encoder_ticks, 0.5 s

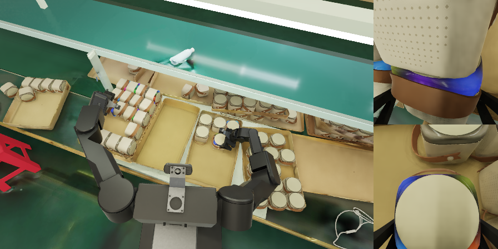R joints -36 33 31 -59 -26 71 38, 469 -234 67, 13 54 -83, 97 -23 0, 84. L joints 77 -37 -93 28 -33 -45 32, 622 495 176, 38 2 -92, -89 29 -36, 99. Camera -130 -40 1279, 50 3 -86, 6 -100 0
1636,2429,2403,1373,1753,2851,2479,84,2927,1625,986,2365,1673,1531,2412,99

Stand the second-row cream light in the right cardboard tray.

1632,2425,2425,1373,1755,2842,2477,43,2915,1638,980,2344,1668,1536,2418,100
